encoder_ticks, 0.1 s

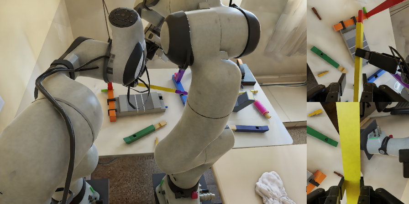R joints 17 3 -14 -120 32 86 120, 376 -38 284, -57 47 -67, -57 37 74, 28. L joints -7 -55 -35 -155 -28 130 -92, 313 -54 358, 42 -13 -90, 85 -30 44, 34. Camera -317 -1 922, 66 -13 -74, -12 -99 7
2241,2082,1894,677,2407,3021,3418,28,1967,1423,1655,280,1730,3525,1006,34

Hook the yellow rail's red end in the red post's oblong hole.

2229,2130,1885,729,2434,2945,3478,0,1977,1453,1650,315,1732,3519,1002,35
